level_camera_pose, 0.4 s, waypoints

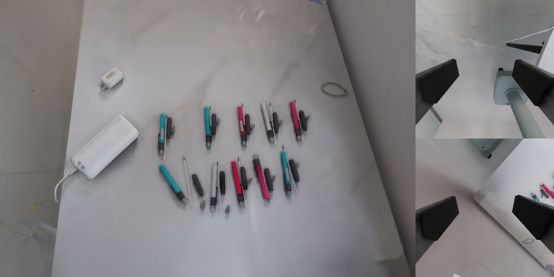R 335 361 -51, 2 99 -10, -77 8 63, 88. L -490 450 -6, 0 100 -3, 100 1 6, 88. Camera 580, 2 94 35, 100 -2 0
R584590237502599490423508563088 L378612249500600497600501506088

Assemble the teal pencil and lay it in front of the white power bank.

R581592239503600492412507547081 L385613251498600498599501486078
